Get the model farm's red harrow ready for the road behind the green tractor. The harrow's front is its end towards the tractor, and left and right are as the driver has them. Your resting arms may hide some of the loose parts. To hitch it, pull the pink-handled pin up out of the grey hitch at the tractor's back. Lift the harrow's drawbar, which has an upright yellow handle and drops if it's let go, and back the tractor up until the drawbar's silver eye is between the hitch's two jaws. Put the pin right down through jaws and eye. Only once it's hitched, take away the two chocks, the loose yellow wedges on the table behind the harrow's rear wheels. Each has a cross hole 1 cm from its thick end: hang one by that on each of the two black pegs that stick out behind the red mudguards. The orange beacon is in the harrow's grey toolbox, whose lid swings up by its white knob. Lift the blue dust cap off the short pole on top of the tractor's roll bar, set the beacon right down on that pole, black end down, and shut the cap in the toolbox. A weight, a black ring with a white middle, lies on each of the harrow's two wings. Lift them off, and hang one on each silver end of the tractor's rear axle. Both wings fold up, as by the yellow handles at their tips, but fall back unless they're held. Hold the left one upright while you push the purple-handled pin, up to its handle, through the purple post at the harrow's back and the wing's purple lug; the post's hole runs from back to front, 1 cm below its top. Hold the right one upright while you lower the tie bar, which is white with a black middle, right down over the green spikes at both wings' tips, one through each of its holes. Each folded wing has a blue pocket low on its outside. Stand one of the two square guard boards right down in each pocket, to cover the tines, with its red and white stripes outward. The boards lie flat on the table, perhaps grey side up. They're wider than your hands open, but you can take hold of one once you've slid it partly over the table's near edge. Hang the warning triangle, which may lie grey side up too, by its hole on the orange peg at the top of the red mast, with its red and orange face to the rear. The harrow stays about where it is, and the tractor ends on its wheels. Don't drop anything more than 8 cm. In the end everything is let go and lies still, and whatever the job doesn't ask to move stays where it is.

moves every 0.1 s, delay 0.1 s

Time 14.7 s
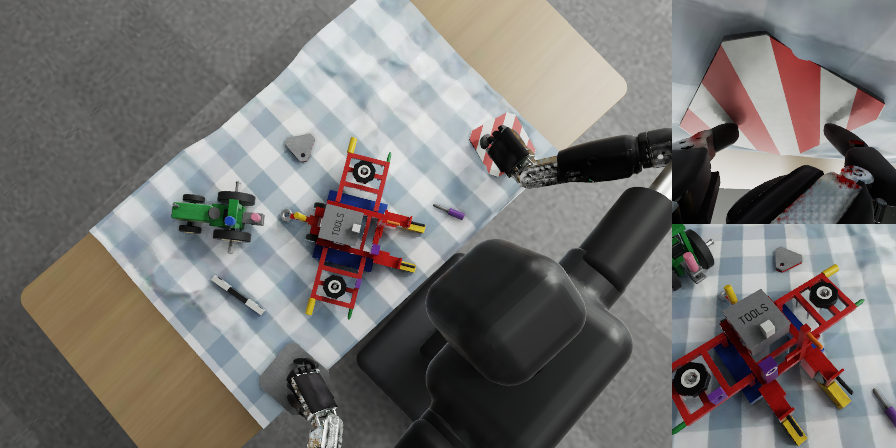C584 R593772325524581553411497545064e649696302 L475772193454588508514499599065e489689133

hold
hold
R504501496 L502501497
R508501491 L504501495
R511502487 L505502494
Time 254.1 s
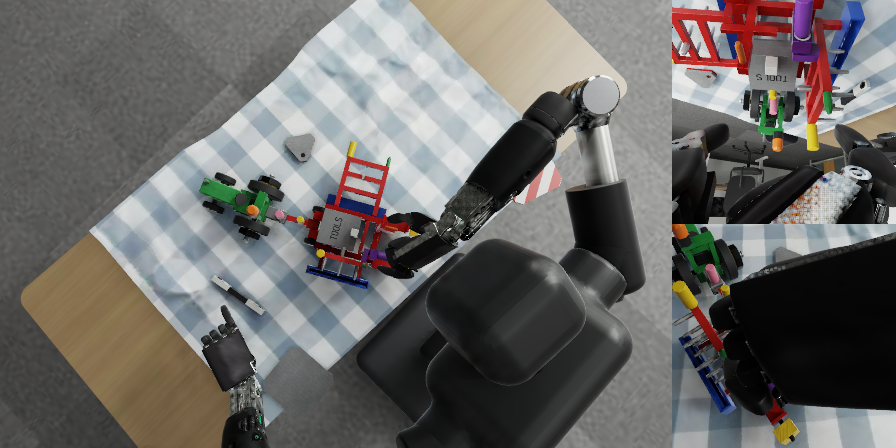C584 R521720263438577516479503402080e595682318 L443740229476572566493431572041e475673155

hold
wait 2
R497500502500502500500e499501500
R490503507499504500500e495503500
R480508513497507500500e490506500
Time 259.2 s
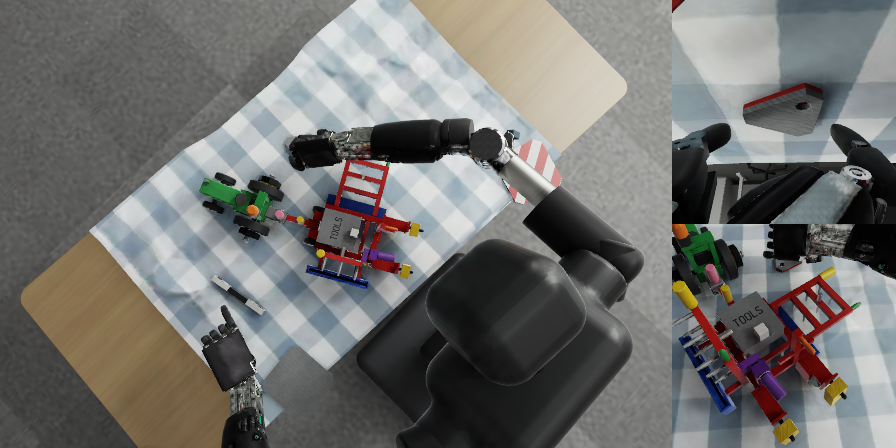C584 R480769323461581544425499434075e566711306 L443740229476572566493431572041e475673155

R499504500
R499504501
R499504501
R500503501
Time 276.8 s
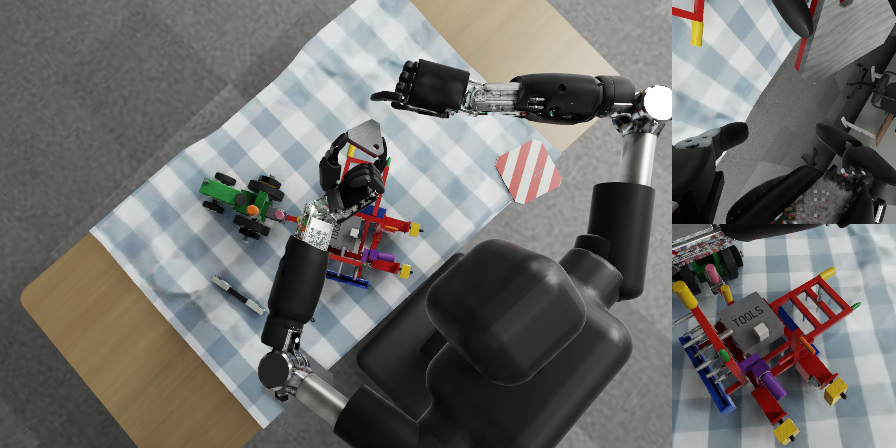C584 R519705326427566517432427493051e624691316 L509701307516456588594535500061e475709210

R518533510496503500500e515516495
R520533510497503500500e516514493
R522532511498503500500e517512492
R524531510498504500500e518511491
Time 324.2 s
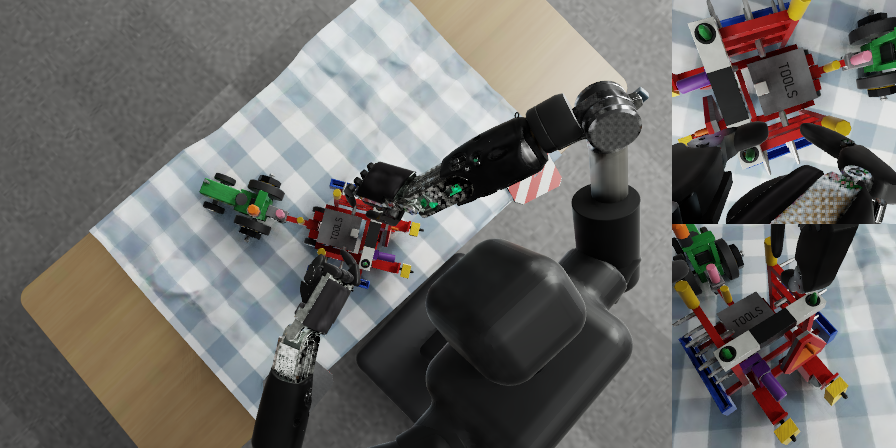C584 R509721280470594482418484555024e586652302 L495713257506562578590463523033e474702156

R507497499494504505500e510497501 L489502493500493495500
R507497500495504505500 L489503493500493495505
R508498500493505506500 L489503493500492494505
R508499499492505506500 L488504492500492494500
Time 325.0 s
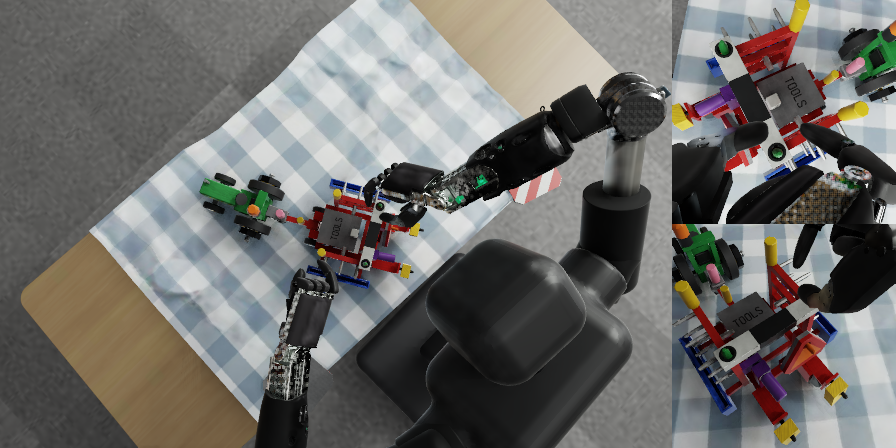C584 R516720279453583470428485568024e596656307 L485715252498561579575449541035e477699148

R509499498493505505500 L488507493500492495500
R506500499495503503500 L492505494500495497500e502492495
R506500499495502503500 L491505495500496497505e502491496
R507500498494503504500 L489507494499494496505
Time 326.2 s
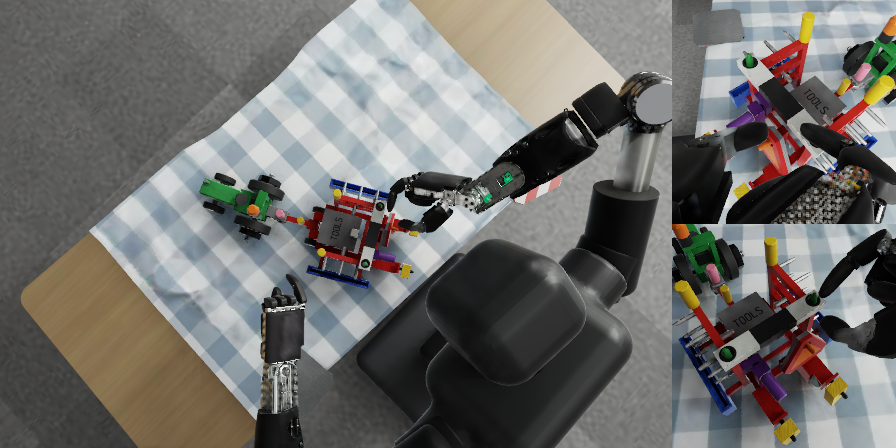C584 R525722277437565457441495580024e608663311 L472722245490563577551437558037e481695142

R505501499496502502500 L492505495500496497500
R506502499496502502500 L492505495500496497505
R507502498494503503500 L490506494500494497505
R508503498494503503500 L489508493499494496500
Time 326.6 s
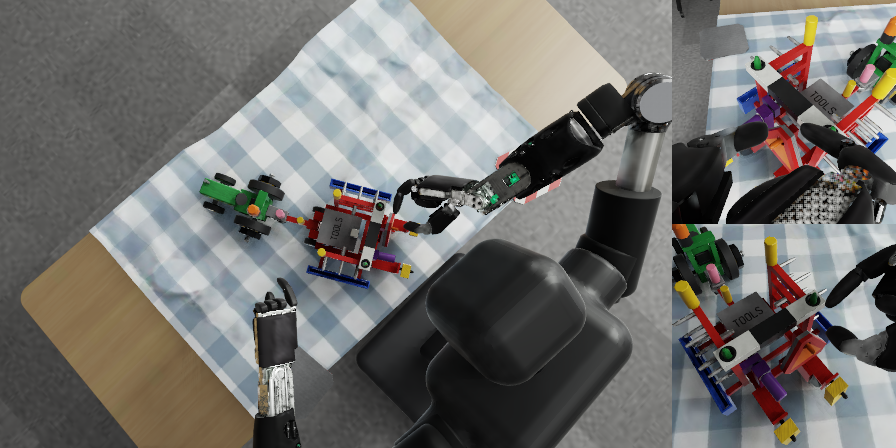C584 R528722276433559455443499582024e611665312 L469724243487563577544434561038e482695141

R508503498494503502500 L489508493499494495500
R508502498494503502500 L488508494499494496500
R507502498495502502500 L491506495500495497500
R507503498495502502500 L491506495500495497500
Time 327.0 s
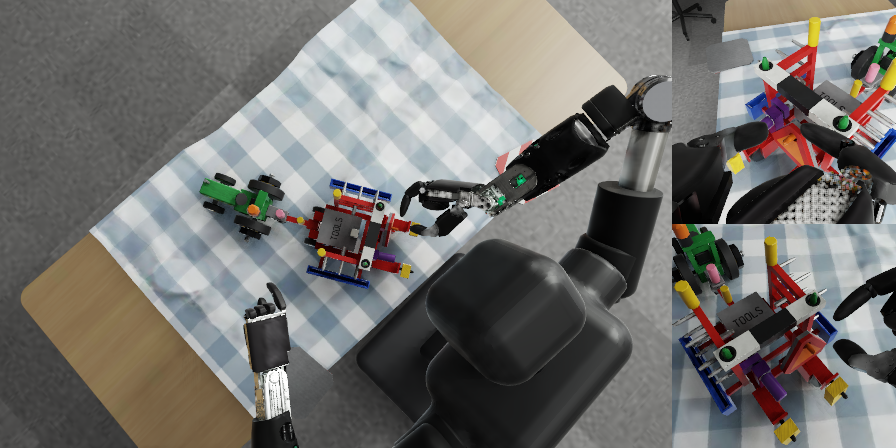C584 R531723275430553452446505584024e614667313 L464727240485565575535433565039e483696140

R507503498494503502500 L489507494500495496500
R508503498494503502500 L488508493500494496500
R508503498494503502500 L489508493499494496500
R508503498494502503500 L489508493499494496500
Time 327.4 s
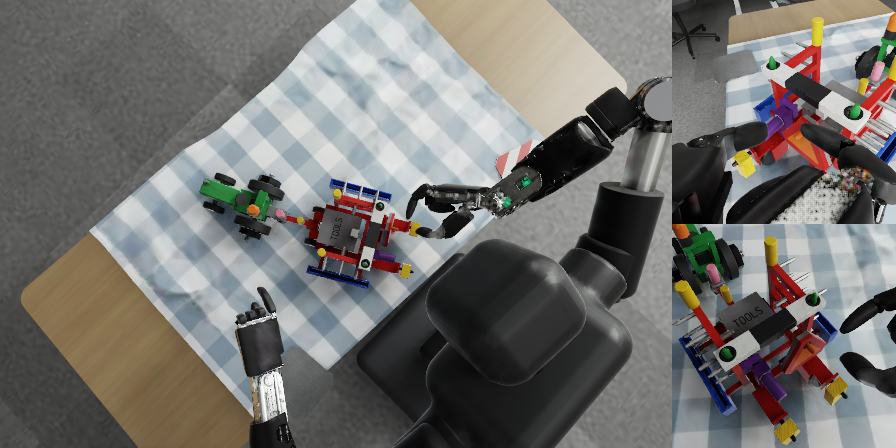C584 R534725274426546450449511585024e616669313 L459730238482566573526431568039e484697139

R507503498495502502500 L490507494500495496500
R508503498495502502500 L490507494500495496505
R508503497494502502500e510510501 L489507494500495496505
R508504497494502502500e509510501 L488508494499494496500
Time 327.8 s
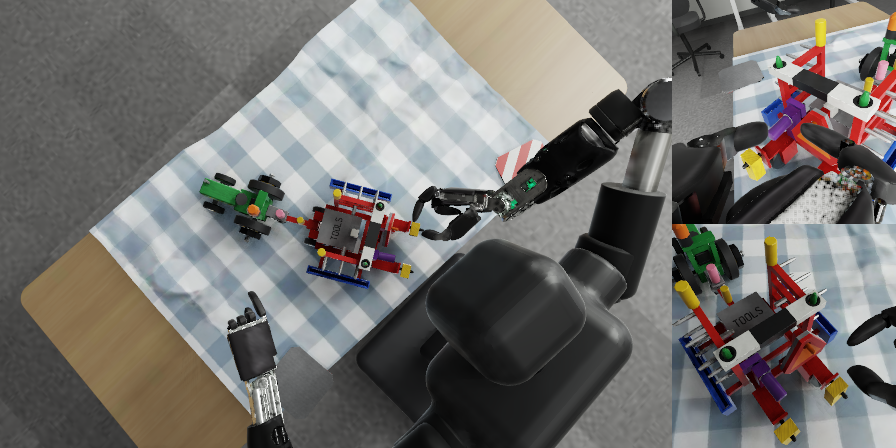C584 R537726273424540449451516586024e618671313 L456732236481567572518430569040e484698139

R508503497494502502500 L489508494499494496500
R508503497494502502500 L489507494500495497500
R508503497494502502500 L489507493500495497500
R508503497494502502500 L489508493499494496500
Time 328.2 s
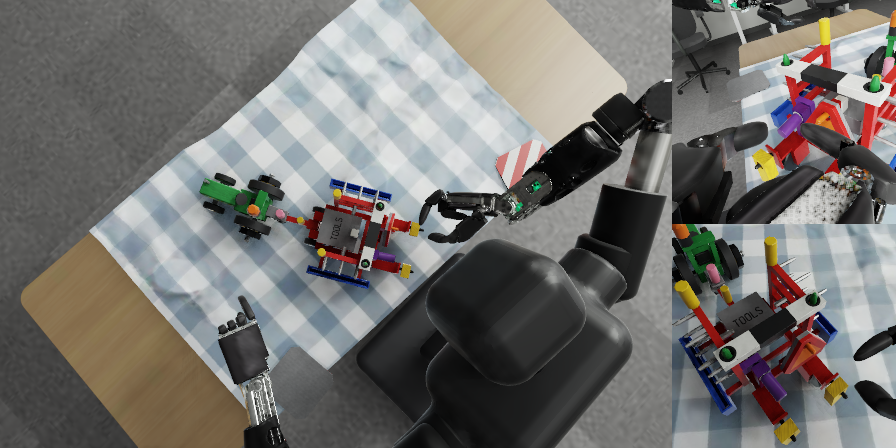C584 R540727271422533448452522585024e621674314 L451735233479568570509430571041e485700138

R508504497494502502500 L489508494499494496500
R508504497494502501500 L488507494500495496500
R508503497493502502500 L488507494500495496500
R508503497494502502500 L489507494500495497500
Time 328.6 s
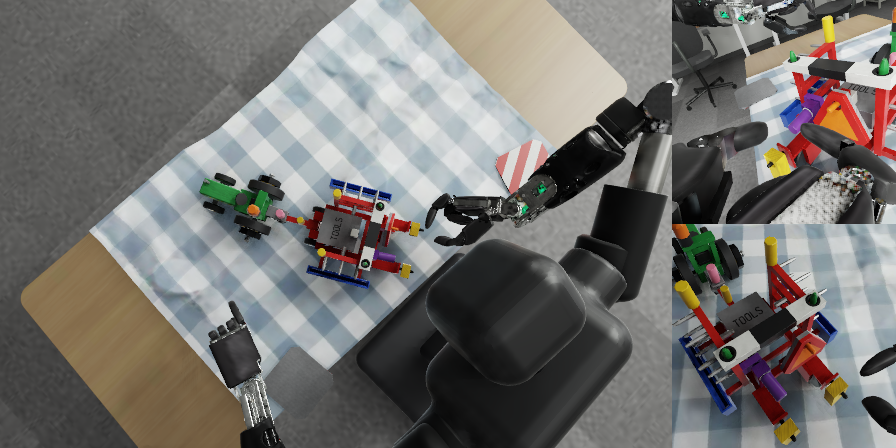C584 R544729270420526447454528584025e625678314 L446738231478570568500431572041e485701138

R508504497494502502500 L489507494500495497500
R505502499496502501500 L493504497500496498500
R506503498495502501500 L497501499
R510505496493502502500
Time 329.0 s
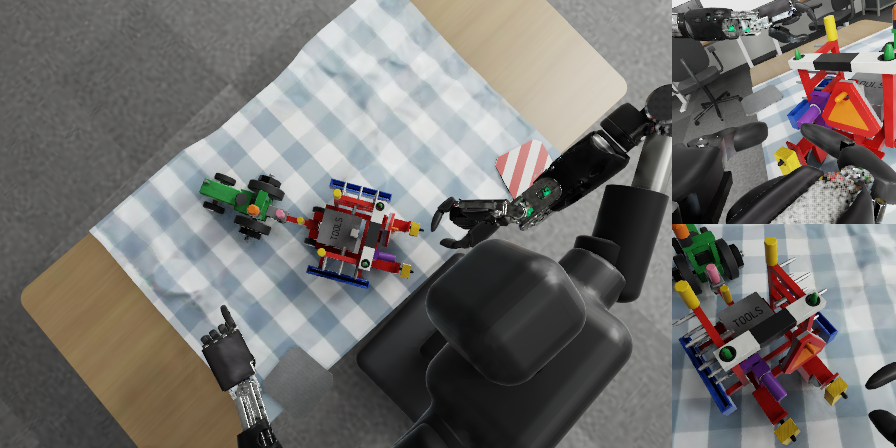C584 R547730268418520447455534583025e628682313 L443741229476571566493431572041e486703138

R512506495491502502500
R512506496491503502500
R507504498495502502500
R508504498495501501500
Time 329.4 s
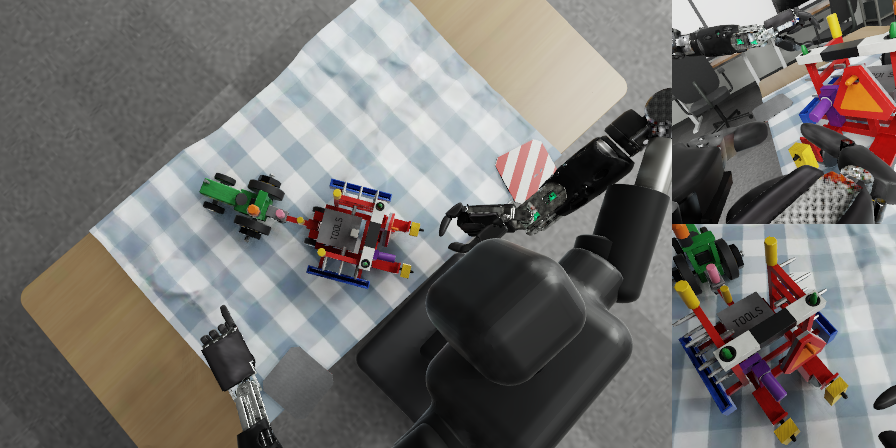C584 R551733267416512447456542580025e631685313 L443740229476571566493431572041e486703138

R510505497492502502500
R512507497491503501500
R512508496492502501500
R509506497494501501500
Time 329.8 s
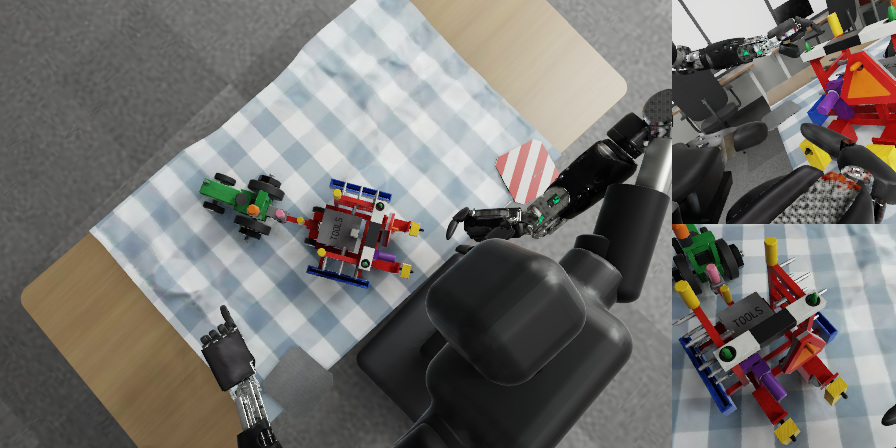C584 R555735265414504449457549576025e632686312 L443740229476571566493431572041e486703138

R509506498494501501500
R511507498493502501500
R512508498492503500500
R512508498492502501500
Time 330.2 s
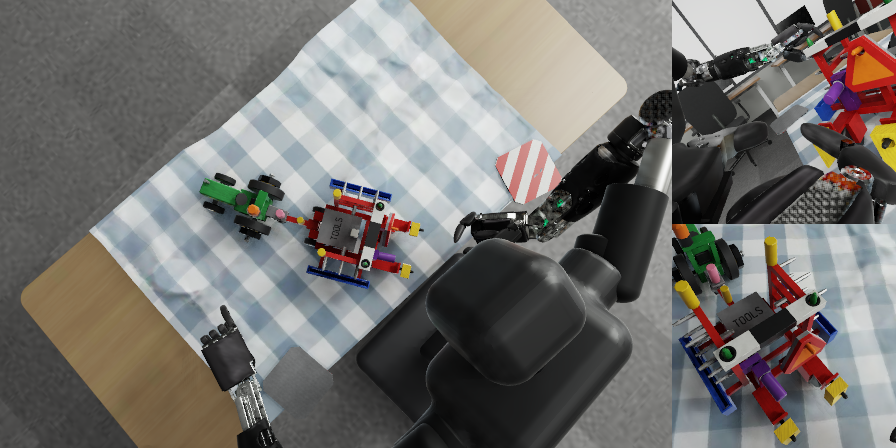C584 R559737264413497451458556571025e632688313 L443740229476571566493431572041e486703138

R511507499493502501500
R511507499494502500500
R512508500493502500500
R513509500493502500500
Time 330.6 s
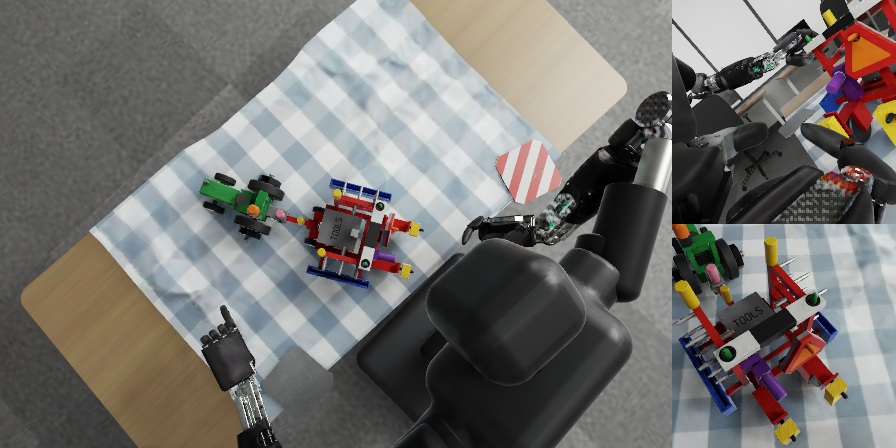C584 R564740264412491454459563566025e632689312 L443740229476571566493431572041e486703138

R512509500493502499500e508504497
R512508500493502499500e509504496
R508505502496502500500
R508505503496502500500
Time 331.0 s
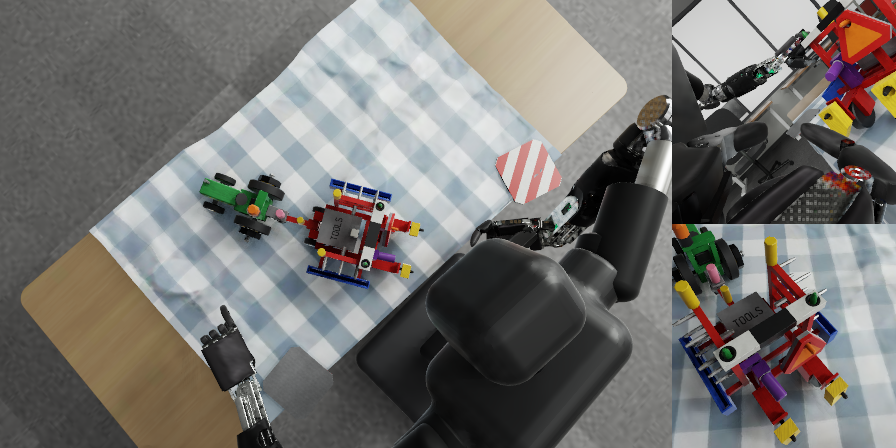C584 R569743263411487457461570560025e634691312 L443740229476571566493431572041e486703138

R511507503494502499500
R513509503494502498500
R512509503495503499500
R512508503494503499500
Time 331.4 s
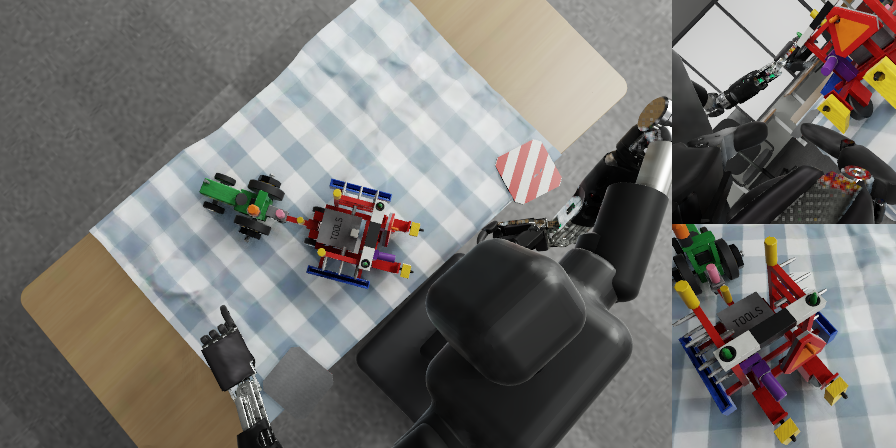C584 R573746264409484461463575555025e635692311 L443740229476571566493431572041e486703138

R511508502494502499500e508502496
R511508503495502499500e509501495
R512508505495502498500
R512508505495502498500
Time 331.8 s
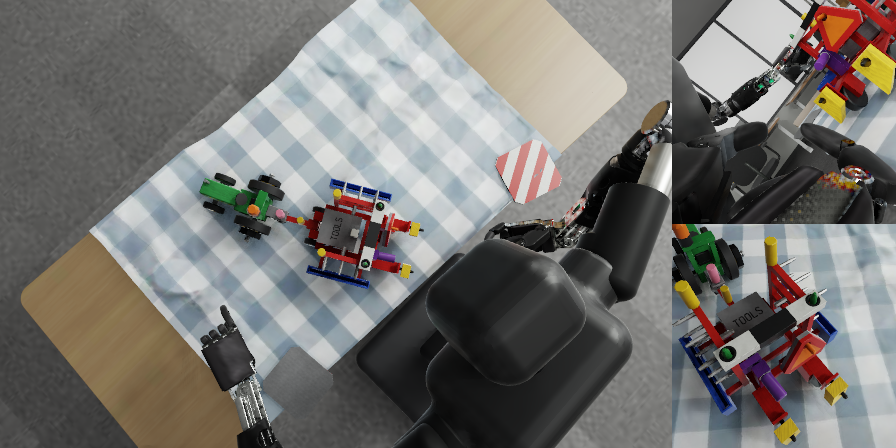C584 R578749265408482465465580549025e637693310 L443740229476571566493431572041e486703138

R512508505495502498500
R512508505495502498500
R512508504495502498500
R510507503496501499500
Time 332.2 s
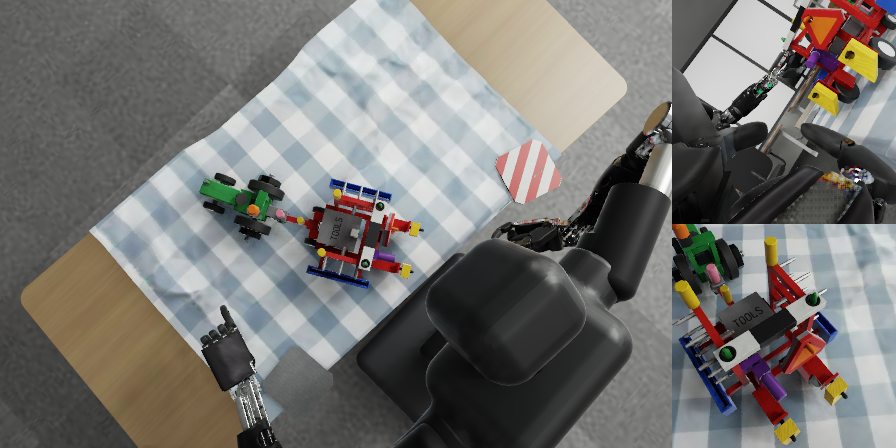C584 R584752267407481470469585543025e638693309 L443740229476571566493431572041e486703138

R510507504496501499500
R511507505496501498500e507498495
R511508505496501497500e508498495
R511508507496502497500
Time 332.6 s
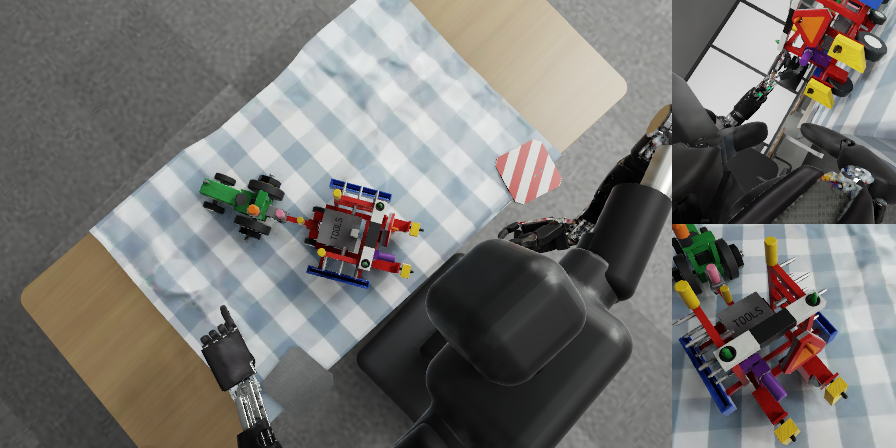C584 R587755268406481472471588538025e640693309 L443740229476571566493431572041e486703138

R511508507496502498500
R511507507496502498500
R512507506495501498500
R508505504497501498500
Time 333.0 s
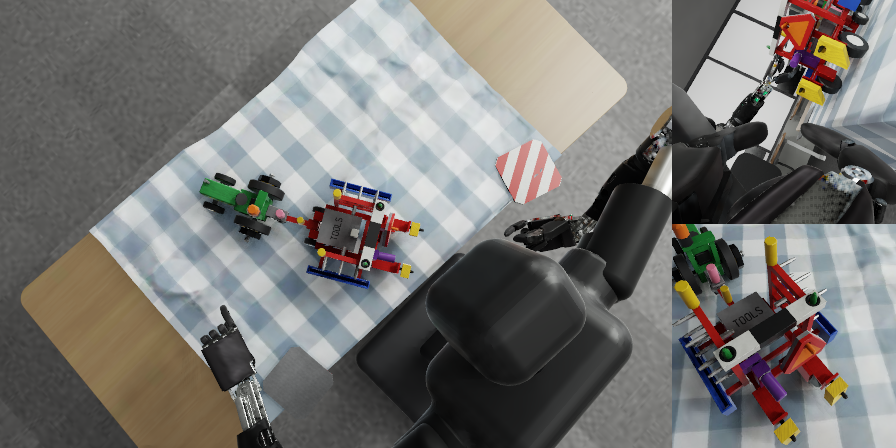C584 R592757271405482476474591533025e641693308 L443740229476571566493431572041e486703138

R508506505498501498500
R510507507497501498500
R511508507496501497500
R511508507496501497500
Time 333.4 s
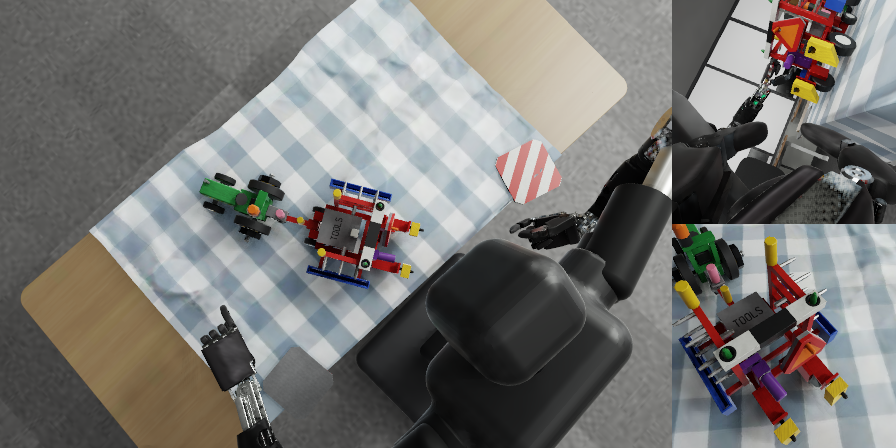C584 R596760273404483478477593528025e641693308 L443740229476571566493431572041e486703138

R511508507496501497500
R511507507496502497500
R511507507496502497500
R511507506496501497500
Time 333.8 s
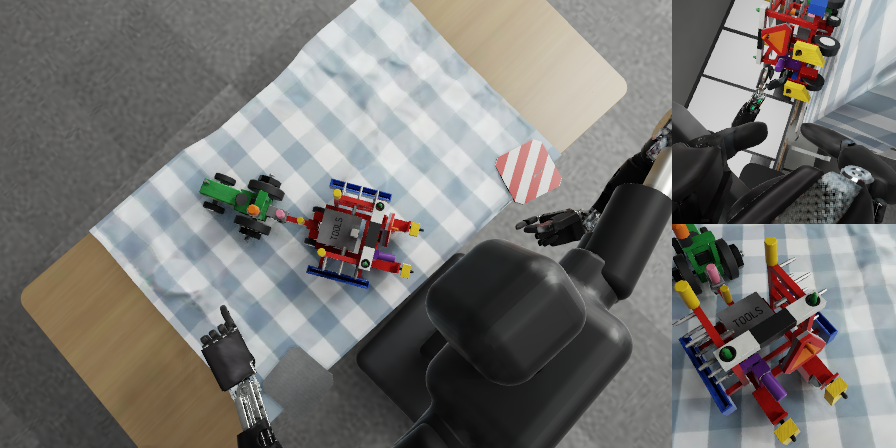C584 R600763275403486481481596523025e641693307 L443740229476571566493431572041e486703138

R511507507497501497500
R510508508497501497500
R510508508496501497500
R510507507496501498500
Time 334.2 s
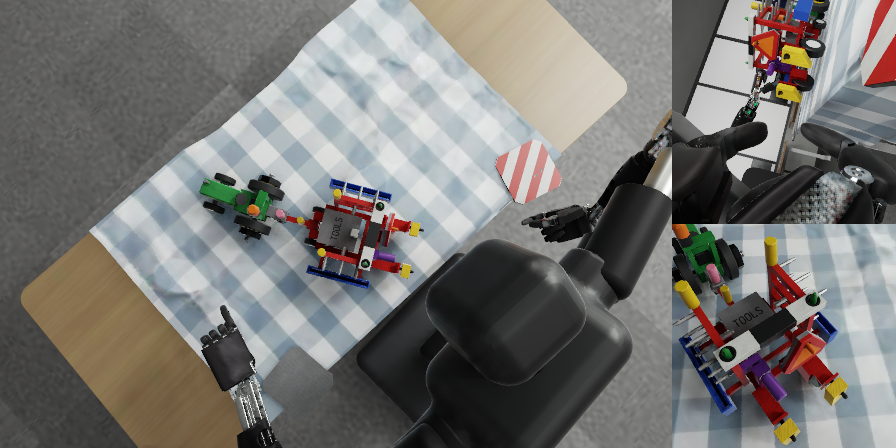C584 R604766278402489483486597518025e642693307 L443740229476571566493431572041e486703138

R511507507497501498500e505500496
R511508508497501497500e505500496
R510507508497501497500
R509507508497501497500
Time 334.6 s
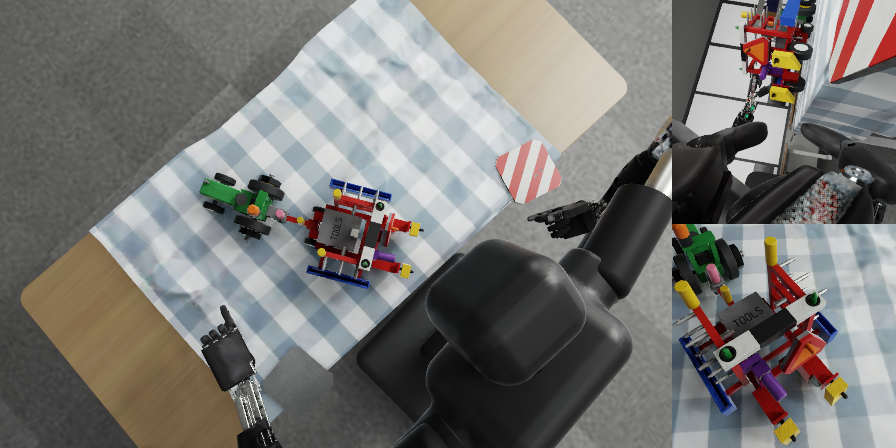C584 R609769281402491485489599512025e643693306 L443740229476571566493431572041e486703138

R506505505
R505504505498500499500
R506505506497500498500
R507505506498501498500
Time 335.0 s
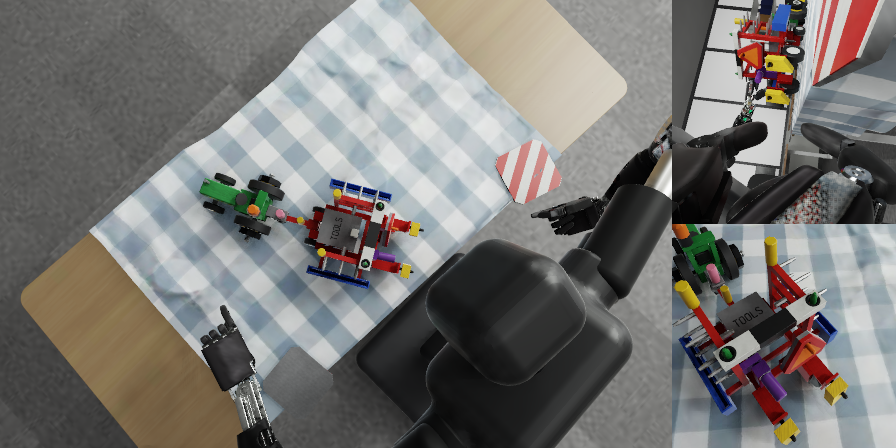C584 R612771284401494486493599508025e643694306 L443740229476571566493431572041e486703138

R506504506498501498500
R506504505
R505504505499500498500
R505504504498500498500
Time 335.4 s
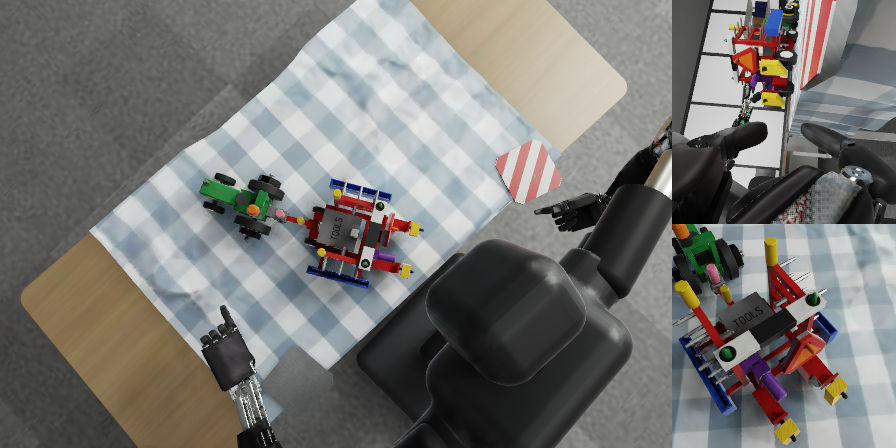C584 R614772286401496487495600506025e643694306 L443740229476571566493431572041e486703138

R504503504e505500496
R503503504499501499500e505500496
R503503504
R503503503499500499500
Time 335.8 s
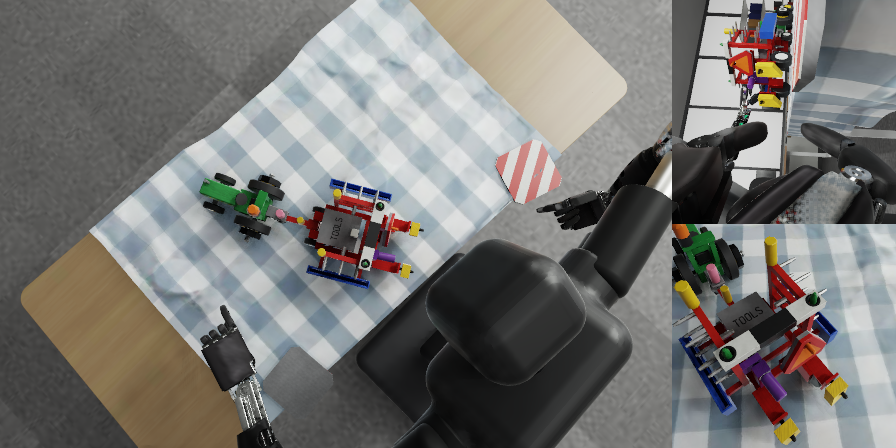C584 R616774287401497487497600504025e645694305 L443740229476571566493431572041e486703138

R502502503
R502502503
R502502503499501499500
R502502503
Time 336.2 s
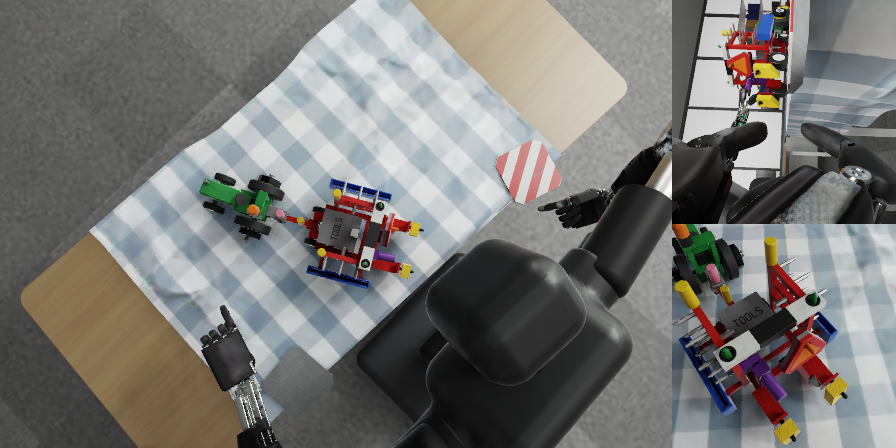C584 R617775288401498488498600503025e645694305 L443740229476571566493431572041e486703138

R502502502
R503502502499500499500
R503502503
R503502503
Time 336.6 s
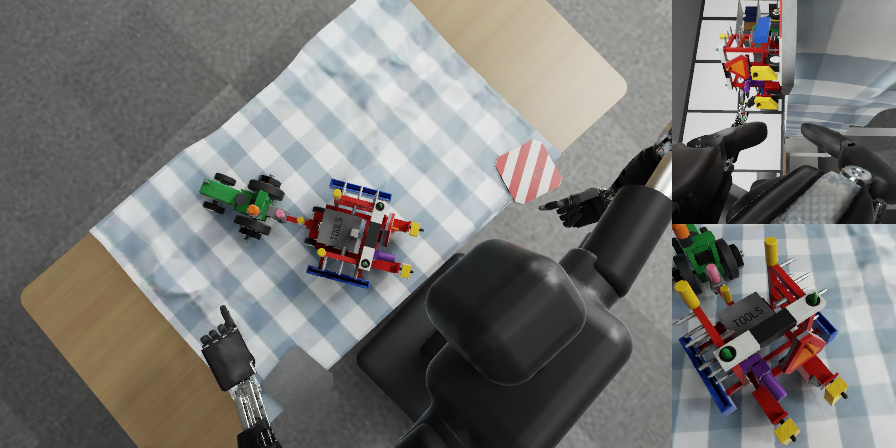C584 R618775289401499488499600501025e645695305 L443740229476571566493431572041e486703138

R502502503499500499500e505499496
R502502502e506499495
R502501502
hold
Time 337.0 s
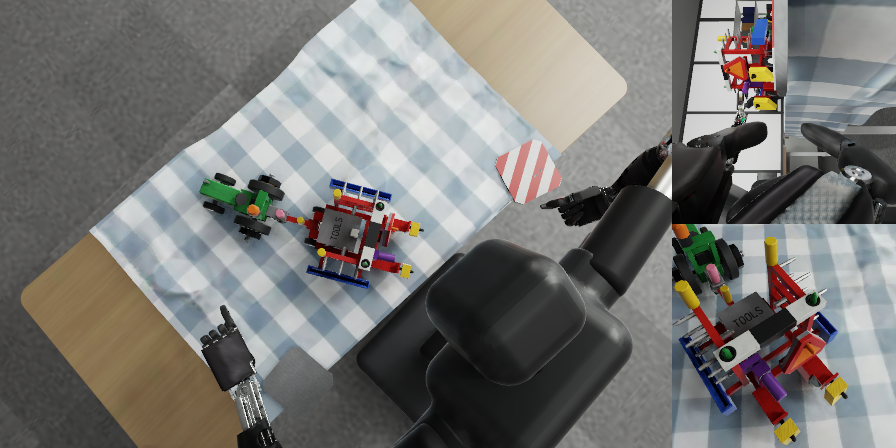C584 R619776290401500488500600500025e646694304 L443740229476571566493431572041e486703138

hold
hold
R500500505500500500488
R501499508500500500488
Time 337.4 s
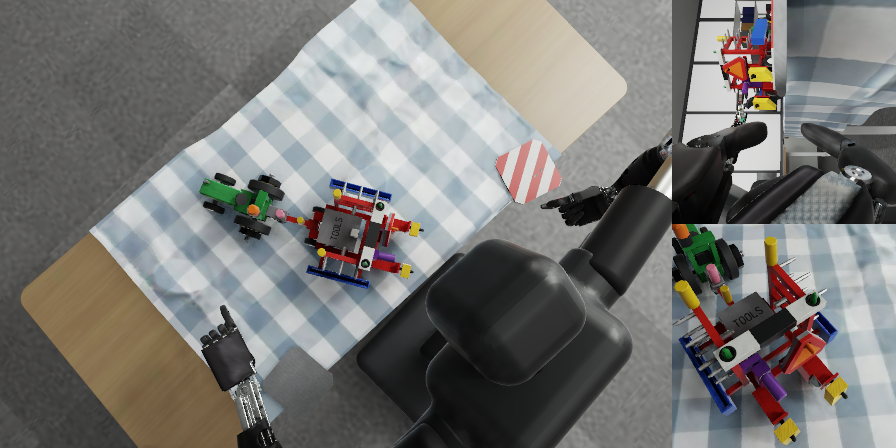C584 R619776290401500488500600500025e646694304 L443740229476571566493431572041e486703138

R501498510500500500494
R502498510
R502499509
R501499509
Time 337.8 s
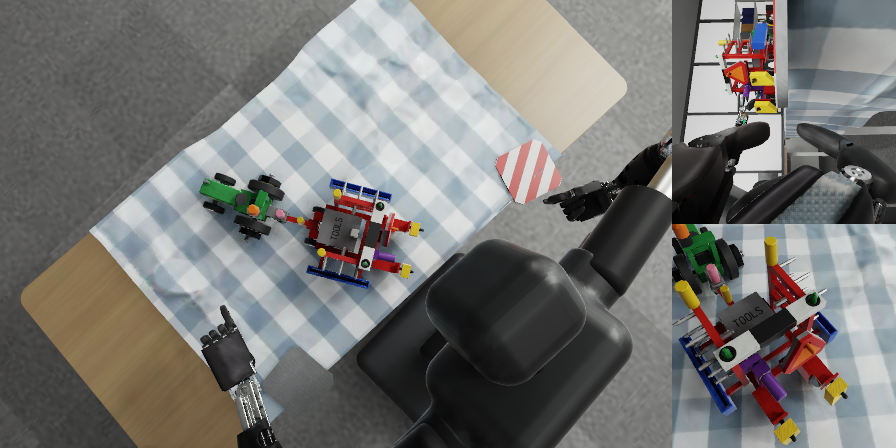C584 R620776293401500488501600499019e646694304 L443740229476571566493431572041e486703138

R501499508
R501499507
R501499506
R500499505
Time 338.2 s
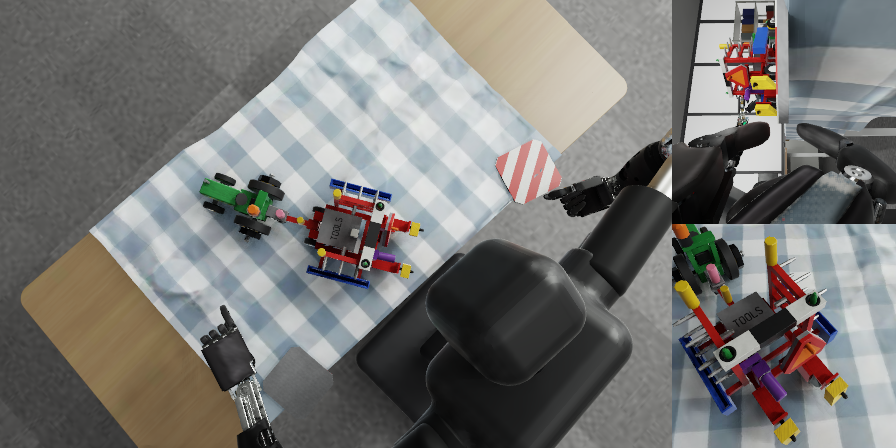C584 R620776295401500488500600499019e646694304 L443740229476571566493431572041e486703138

R499499504
R498499504
R497499505
R497499505
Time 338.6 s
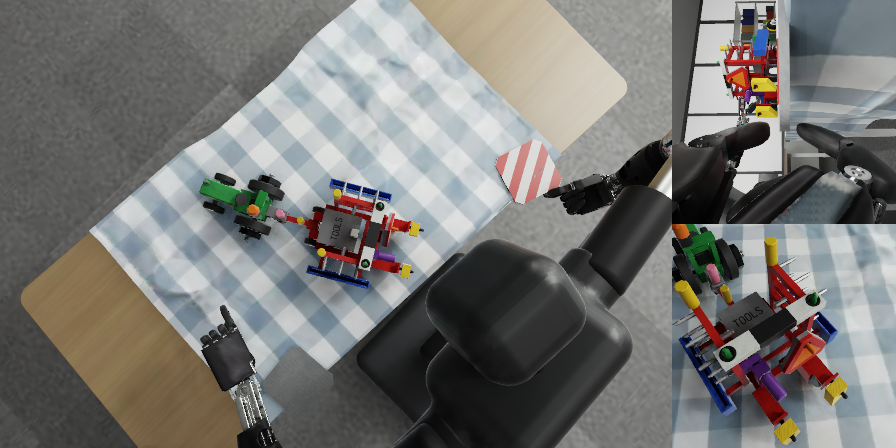C584 R620775297401500488500600499019e646693304 L443740229476571566493431572041e486703138

R498500505
R498500505e504499497
R497500505e504499496
R498500503
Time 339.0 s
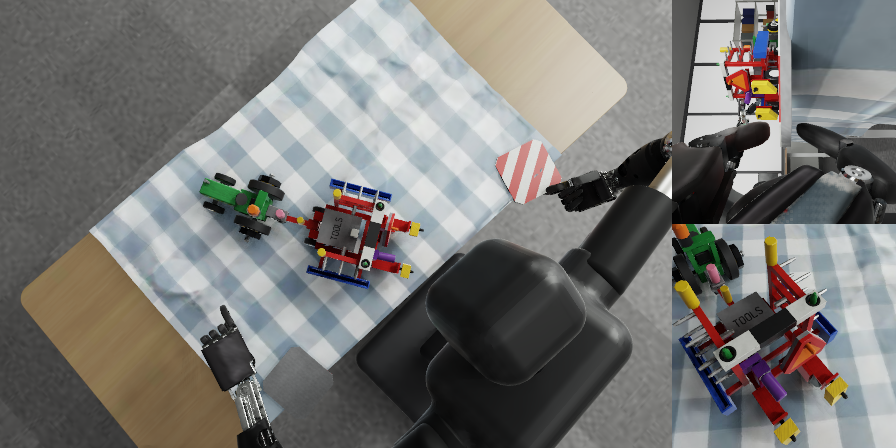C584 R619775298401500488500600500019e647693304 L443740229476571566493431572041e486703138

R498500503
R498500503
R498500503
R499500502501500500484
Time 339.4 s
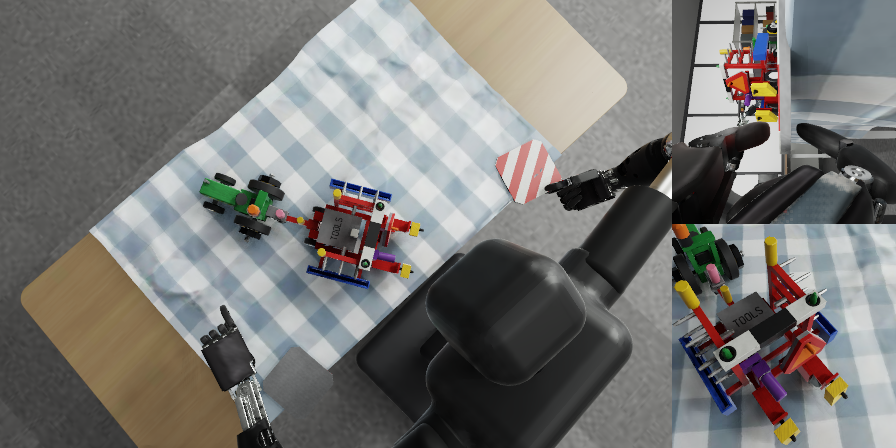C584 R618775299401500488500600499019e647693303 L443740229476571566493431572041e486703138

R499500502501500500484
hold
hold
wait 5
R499494500
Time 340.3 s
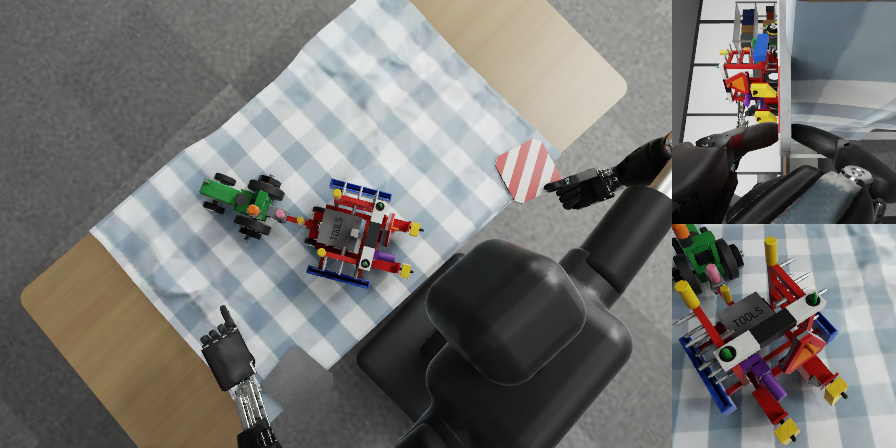C584 R618775300401500488500600500005e647692303 L443740229476571566493431572042e486703138

R498488499
R497486498
R497486498
R498491498
